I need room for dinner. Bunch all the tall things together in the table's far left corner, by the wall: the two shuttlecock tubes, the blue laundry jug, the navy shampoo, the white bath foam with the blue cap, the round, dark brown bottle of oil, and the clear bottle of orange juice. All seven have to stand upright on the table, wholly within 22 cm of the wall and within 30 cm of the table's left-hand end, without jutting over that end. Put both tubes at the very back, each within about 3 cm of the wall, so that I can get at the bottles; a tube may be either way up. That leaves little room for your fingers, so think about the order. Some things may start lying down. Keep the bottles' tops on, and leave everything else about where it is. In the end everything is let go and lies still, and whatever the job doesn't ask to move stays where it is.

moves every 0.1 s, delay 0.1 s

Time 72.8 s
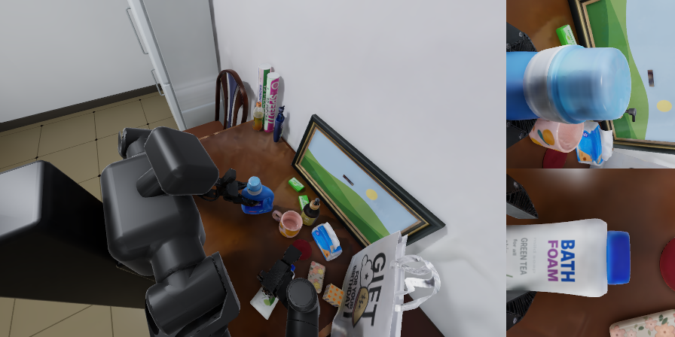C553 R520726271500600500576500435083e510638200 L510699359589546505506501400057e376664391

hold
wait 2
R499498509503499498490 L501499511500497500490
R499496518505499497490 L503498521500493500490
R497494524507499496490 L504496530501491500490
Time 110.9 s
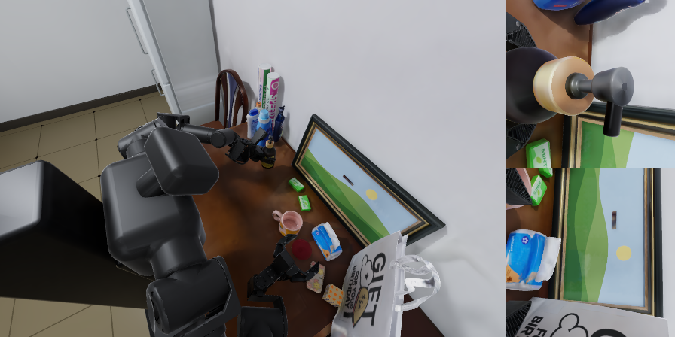C553 R556690301579529554556501417108e503632193 L527704423565565540553500415074e405652419

L476506524500491501490
L477506524500492501490
L477506524500493501490
L477506525500493501490
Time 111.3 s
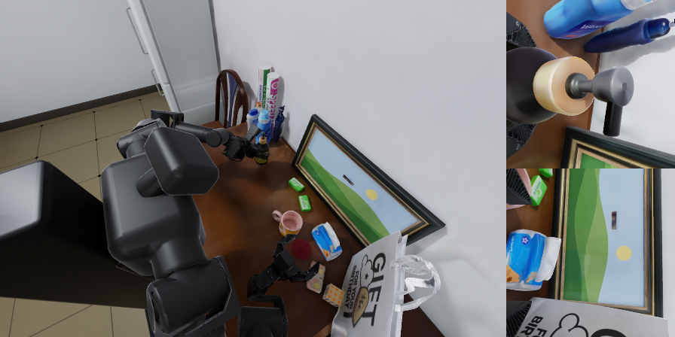C553 R556690301579529554556501417108e503632193 L518706434558566548564499423074e399648420

L477506526500493501490
L477506527500493501490
L478506527500493501490e487491500
L478506527501494501490e487490500
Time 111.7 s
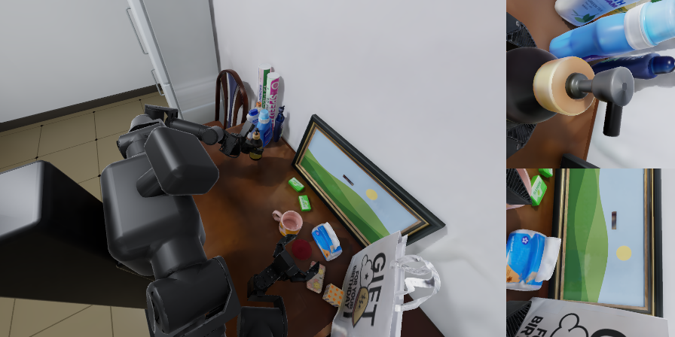C553 R556690301579529554556501417108e503632193 L511707442554566552570499429074e394644421

L478506527500495500490
L478505528500496501490
L478505529501496501490
L479504529501496501490
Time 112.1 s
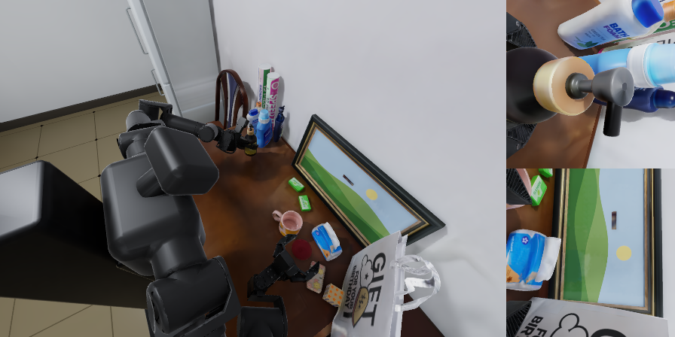C553 R556690301579529554556501417108e503632193 L502709454550566556575499434074e390637422

L478505529501497501490
L480504530
L480504530
L480503530
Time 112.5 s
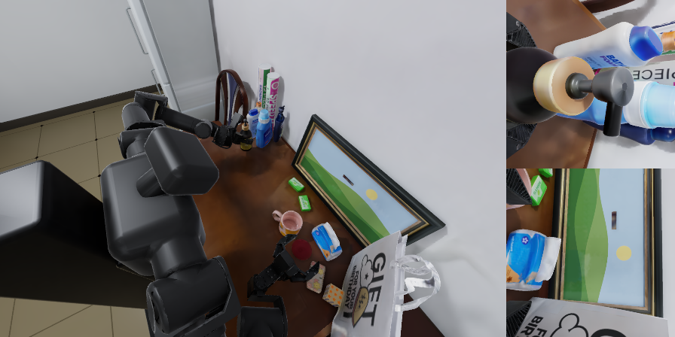C553 R556690301579529554556501417108e503632193 L495710464549566557577499436074e388629424

L480502531e501475506
L481503531501501501490e506471507
L482503531501503501490
L483501533502504502490
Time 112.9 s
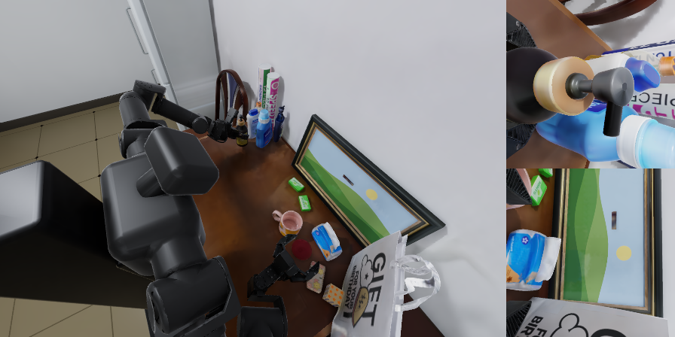C553 R556690301579529554556501417108e503632193 L489711475550566556576498435074e389619427

L485499534502505501490e514473507
L485501533501506501490e513478506
L485502533501507502490
L485502533501507501490
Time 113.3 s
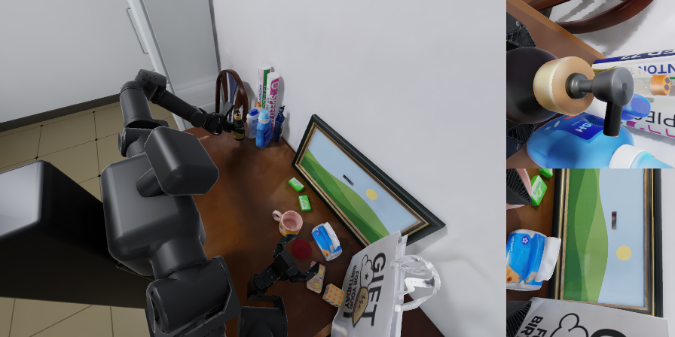C553 R556690301579529554556501417108e503632193 L484711487555565552570499428074e393610429

L487500536502507501490
L489500536501507501490
L490500537501506500490
L492499539501505499490e485560485
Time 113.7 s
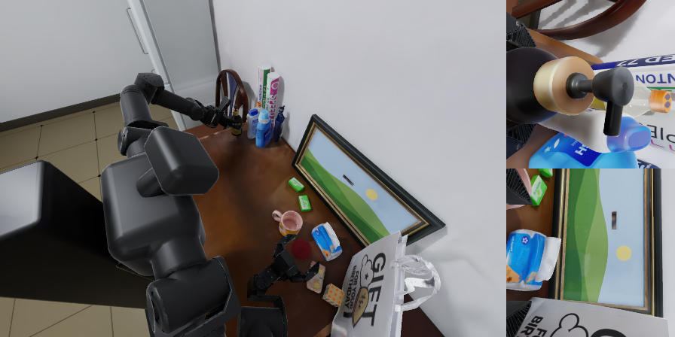C553 R556690301579529554556501417108e503632193 L481712499560565545561499421074e392614428

L496505534502507501490e490572483
L498509536500507501490e496585481
L500510545501506501490e508592481
L512514541500504501490e519597481
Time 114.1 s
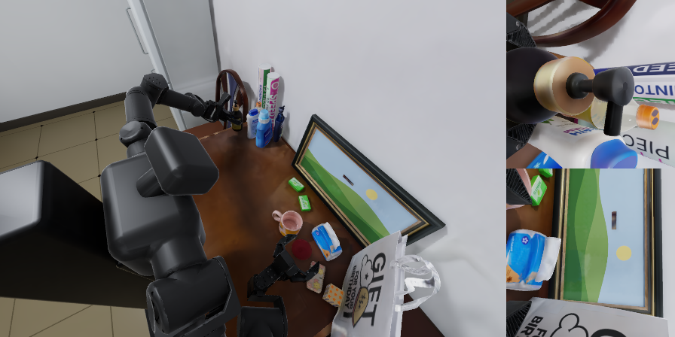C553 R556690301579529554556501417108e503632193 L482710508564564542555500416074e397617430

L520520534e528599480
L522525528e534597478
L518529524496497499490e537590477
L508530521495495499490e534580477
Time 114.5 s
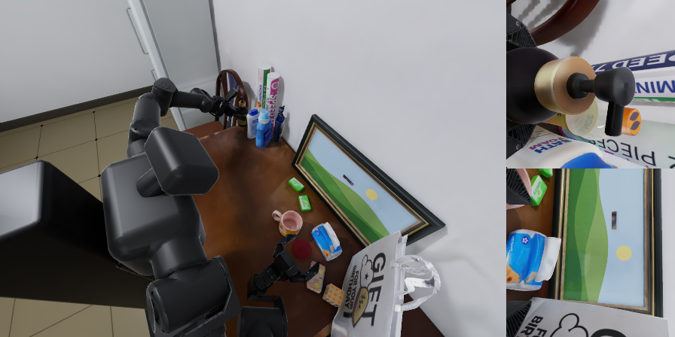C553 R556690301579529554556501417108e503632193 L493709516566564539548505412074e407626430

L498533520494492499490e534569478
L488535518493490499490e532556480
L481537516493489499490e529542483
L481535511493491499490e526528488
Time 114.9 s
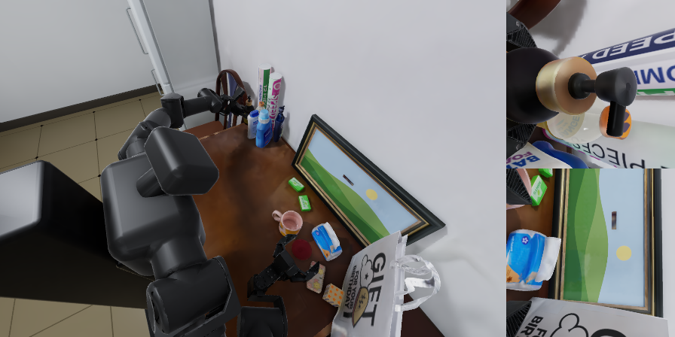C553 R556690301579529554556501417108e503632193 L501712520567563539547505412074e417639427

L489521504495494499490
L502502503
L503502503
L501509501
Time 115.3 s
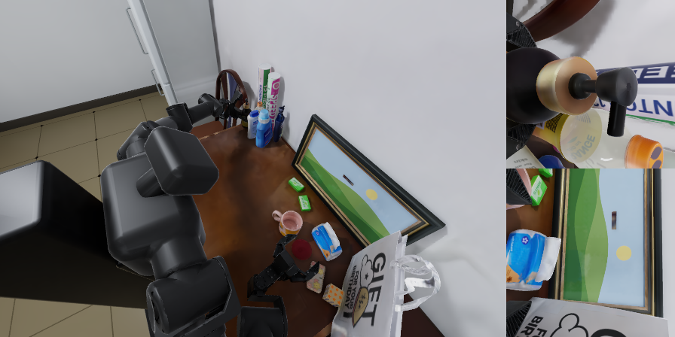C553 R556690301579529554556501417108e503632193 L497719522565565540553501415074e423645425

L501508501
L500504500
hold
hold
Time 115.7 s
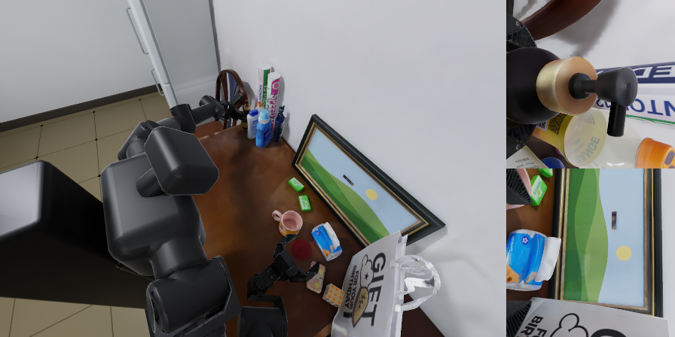C553 R556690301579529554556501417108e503632193 L498722522565565540553500415074e427645424

hold
hold
hold
hold
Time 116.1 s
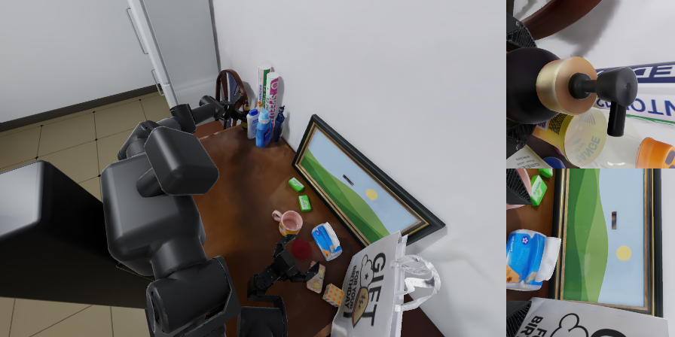C553 R556690301579529554556501417108e503632193 L498722522565565540553500415074e427645424

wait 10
L501500500500500500514
L500500500500500500512
L500500500500500500510
L499502500
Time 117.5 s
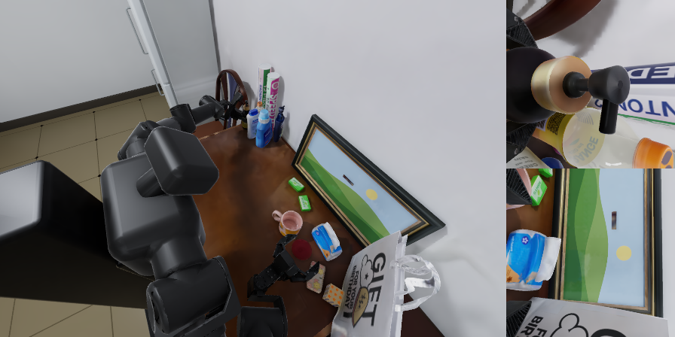C553 R556690301579529554556501417108e503632193 L498721523565564541553500415083e427645424

L499502499
L500502499
L500502499
L491493494
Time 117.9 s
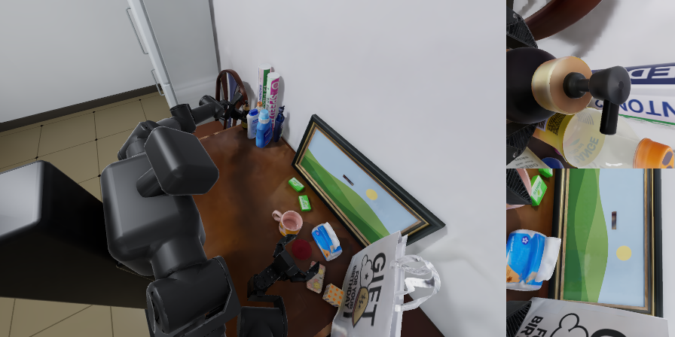C553 R556690301579529554556501417108e503632193 L498722523565565541553500415085e425645424

L484483488
L474480485
L474480481
L475483479500503502500
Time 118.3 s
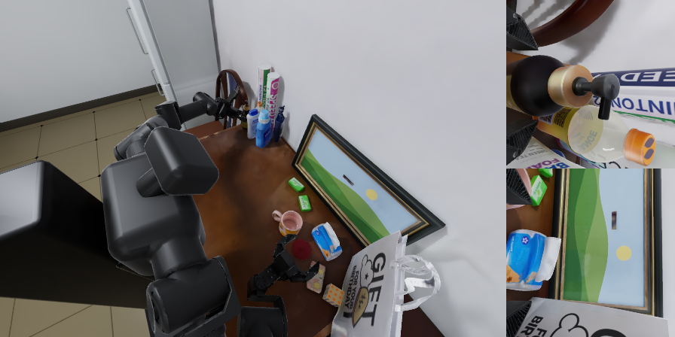C553 R556690301579529554556501417108e503632193 L491714519565564541554500416085e409643425

L477487479500505503500
L484502476498510504500e479470505
L489513473497513506500e492476506
L490519472497511509500
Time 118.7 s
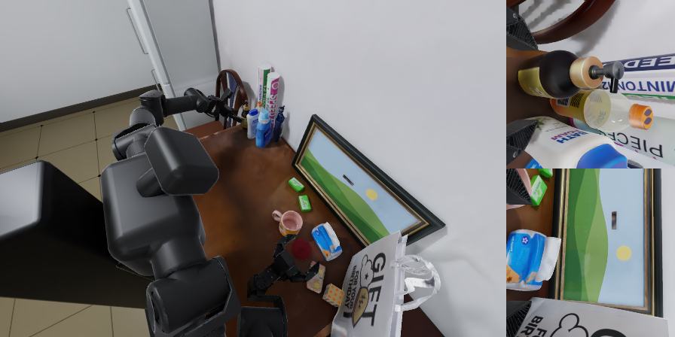C553 R556690301579529554556501417108e503632193 L484711510567567533545499411085e395633426

L495516472496508509500
L499515473499504502460
L501516474503502494460
L495517481502501496460e493491500
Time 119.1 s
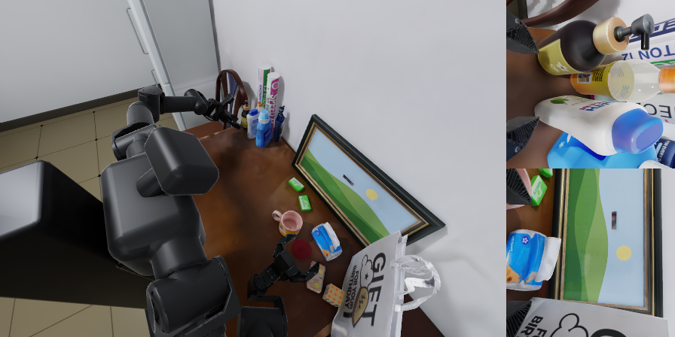C553 R556690301579529554556501417108e503632193 L484716500566570526537500407068e393629426

L494518483501501495469e497495500
L499511488504502492480
L497516484503502493489
L496513489501500496500
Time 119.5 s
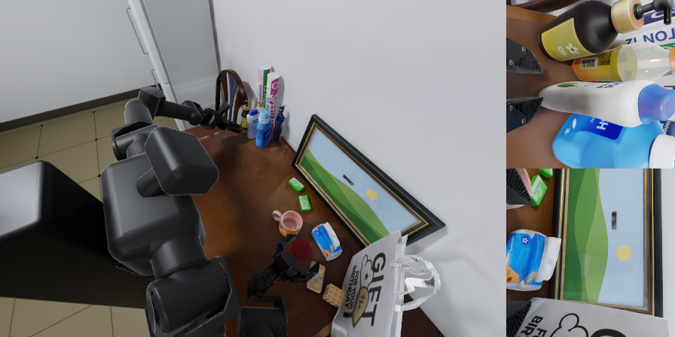C553 R556690301579529554556501417108e503632193 L484721493574561527535500406030e391629425

L497509493501500497500
L499507494502500496500
L498509493502500496500e504505500
L497509493501500496500e505503501
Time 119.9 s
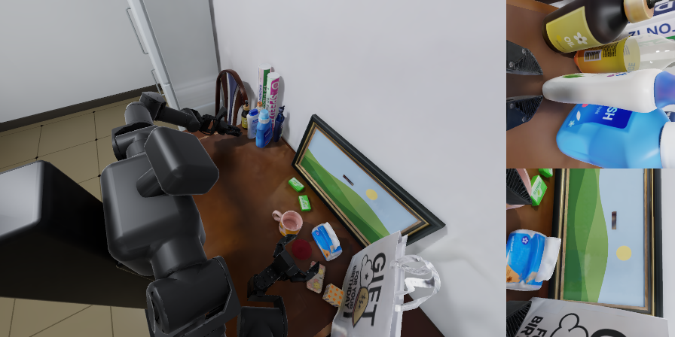C553 R556690301579529554556501417108e503632193 L483724490578556529535500406028e390632424

L499506496502501497500
L500504497502501497500
L500505494501501496500
L499505496
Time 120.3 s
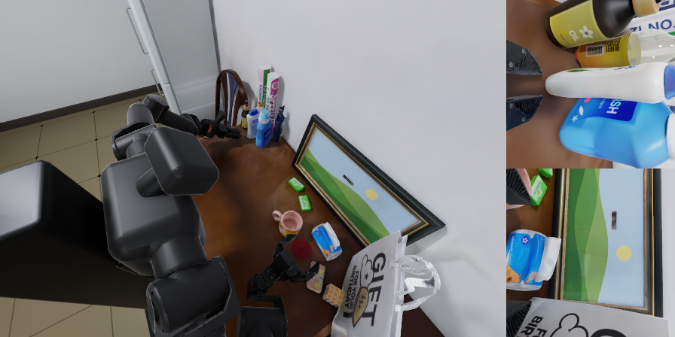C553 R556690301579529554556501417108e503632193 L483726488581552529534500406028e392634424

L498505498
Le503497503
Le503496503
hold
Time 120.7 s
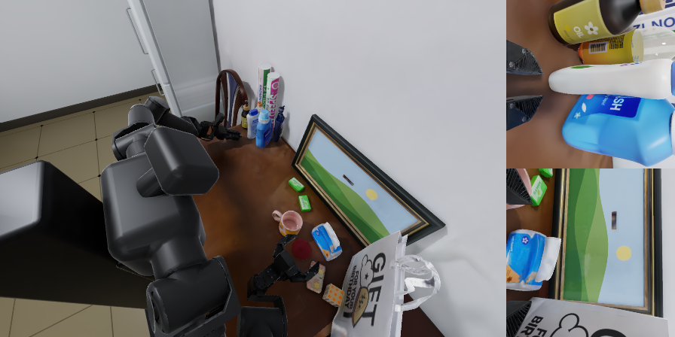C553 R556690301579529554556501417108e503632193 L483728486582550528533499406028e392635424

L500498502
hold
hold
hold
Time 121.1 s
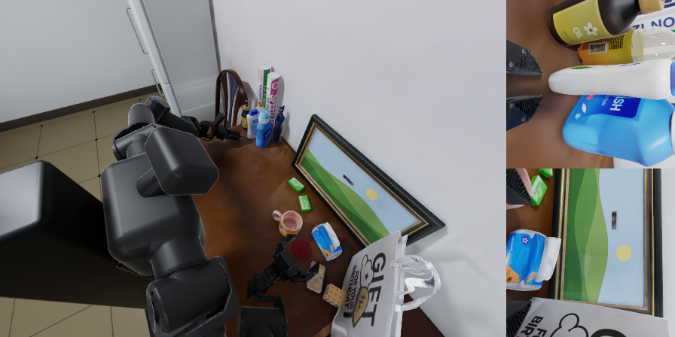C553 R556690301579529554556501417108e503632193 L483727487582550529533500406028e392635424

hold
hold
hold
L508504503500496500500
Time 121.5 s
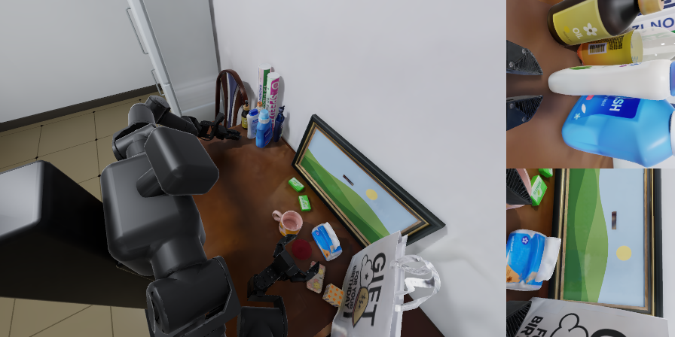C553 R556690301579529554556501417108e503632193 L483727487582550529533500406028e393635424

L516508505500491500500
L523507503500491499500
L524504503500493499500
L519502504500496500500
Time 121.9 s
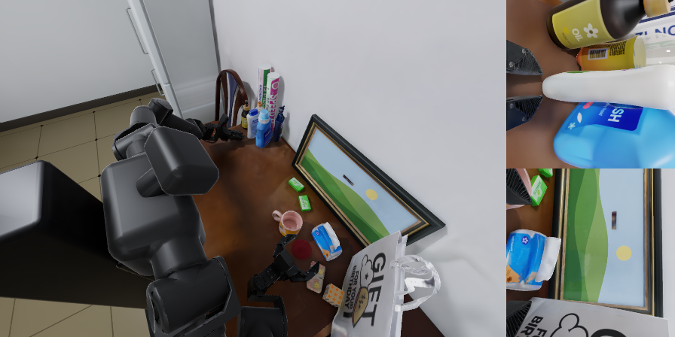C553 R556690301579529554556501417108e503632193 L487730489578550537543501410028e395638424

L516500504
L510499505
L508499504
L506501502
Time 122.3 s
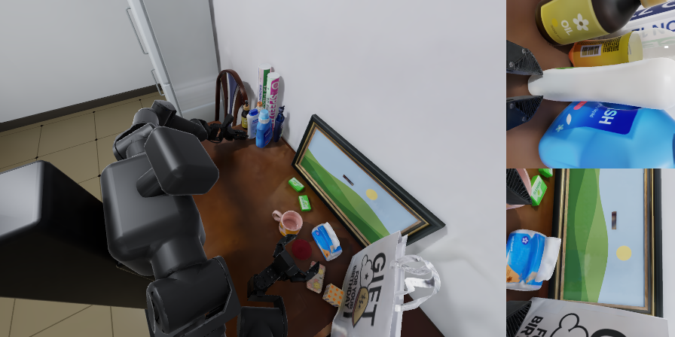C553 R556690301579529554556501417108e503632193 L494730491577550540546501411028e398640424

L506500502
L506500502
L507500502
L505500501
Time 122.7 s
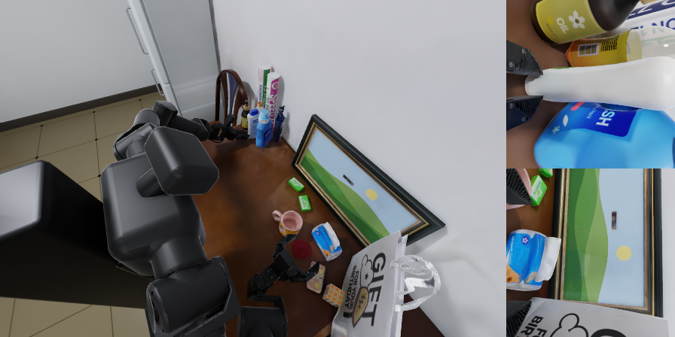C553 R556690301579529554556501417108e503632193 L496730492577550540546501411028e399641424

L502500500
L493496496
L485491492
L477486489499500501540
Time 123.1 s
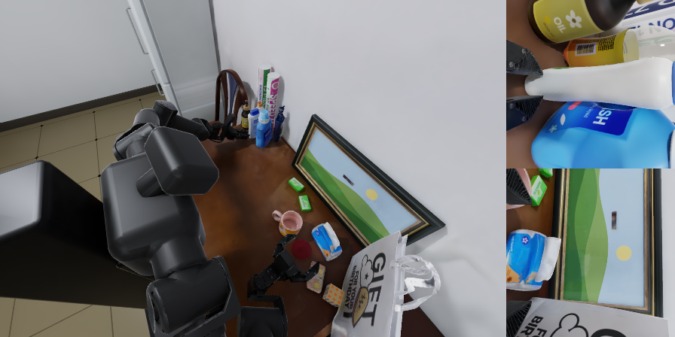C553 R556690301579529554556501417108e503632193 L495729492577550540546501411028e398639424

L475484486498500502540
L474479485498500502540
L473475484498501502540
L473473485499501503540
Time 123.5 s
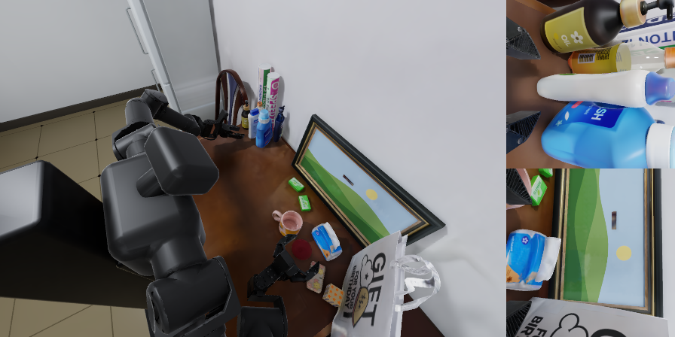C553 R556690301579529554556501417108e503632193 L486721488576551540547500412066e391628426

L474473486499500504530
L485485489499500502517
L495497494499501501506
L499504496
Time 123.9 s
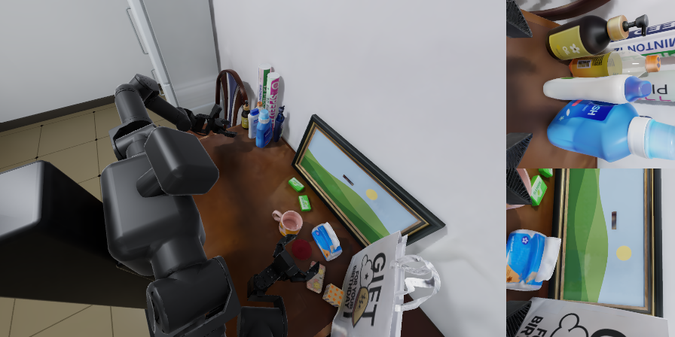C553 R556690301579529554556501417108e503632193 L477711484574554540547501412107e386612426

L500502499
hold
hold
hold
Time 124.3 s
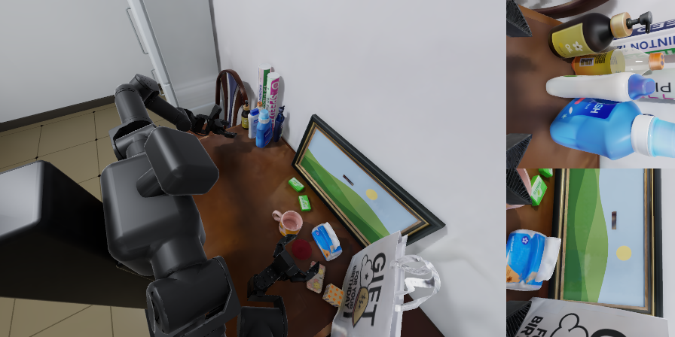C553 R556690301579529554556501417108e503632193 L477711483574554539546500411108e386612426

hold
hold
hold
hold
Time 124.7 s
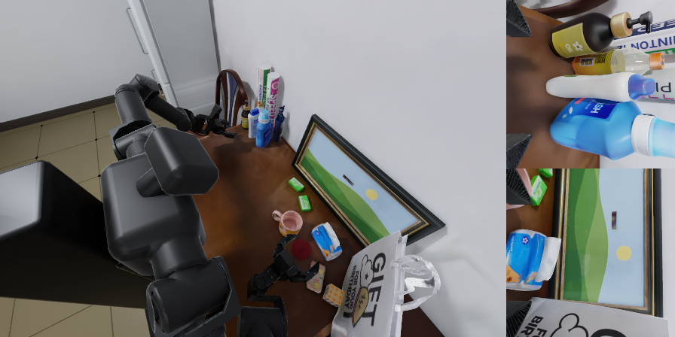C553 R556690301579529554556501417108e503632193 L477711483574554539546500411108e386612426

hold
hold
hold
hold
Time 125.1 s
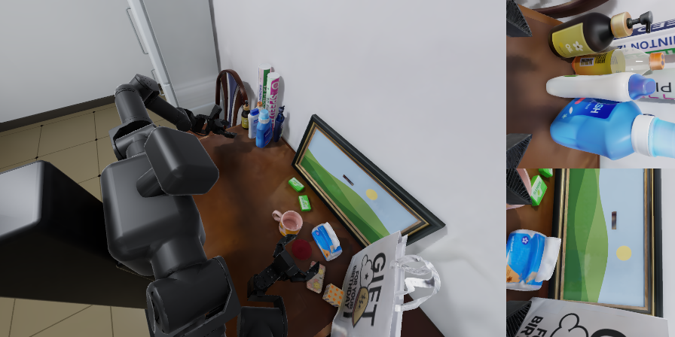C553 R556690301579529554556501417108e503632193 L477712483574555539546500411108e386612426

hold
hold
hold
hold
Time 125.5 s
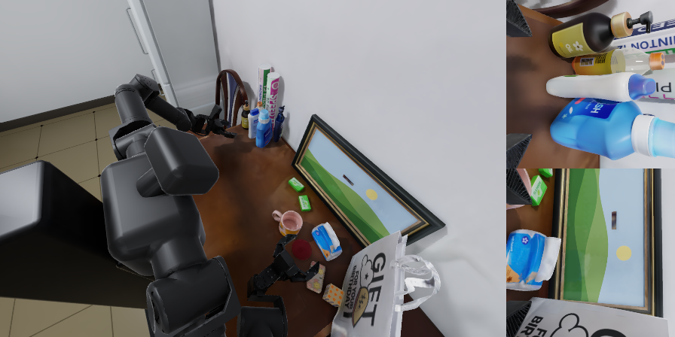C553 R556690301579529554556501417108e503632193 L477712483574555539546500411108e386612426

done
